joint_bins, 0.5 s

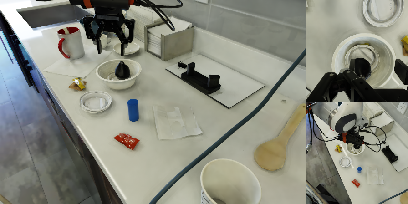R joints 2 2 -5 -132 2 131 -30, 495 -23 135, -7 3 -100, -43 90 6, 67. Camera 64 -426 406, 67 40 -63, 51 -86 -1

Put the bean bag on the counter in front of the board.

128 143 130 140 133 133 117 194
